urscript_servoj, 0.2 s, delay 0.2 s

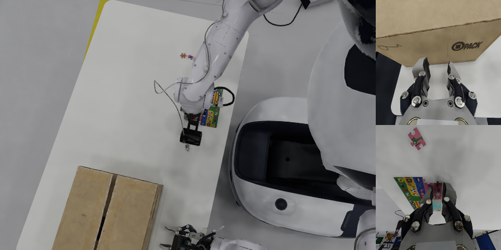R joints -14 -72 -5 -75 -42 -19 65, 335 -63 15, -2 -1 -100, 100 -5 -2, 20. L joints 88 -26 -54 -104 36 31 23, 351 340 113, 92 -5 -38, -10 -99 -11, 41. Camera 310 204 968, 4 -23 -97, -99 -16 0
servoj([-0.2385, -1.2651, -0.0918, -1.3144, -0.7313, -0.3318, 1.1427]) # right
rq_move(207) # right
servoj([1.5403, -0.4573, -0.9368, -1.8172, 0.6291, 0.5326, 0.4072]) # left
rq_move(157) # left

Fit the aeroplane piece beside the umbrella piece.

servoj([-0.2361, -1.2701, -0.0893, -1.3178, -0.7275, -0.3300, 1.1516]) # right
rq_move(255) # right
rq_move(156) # left
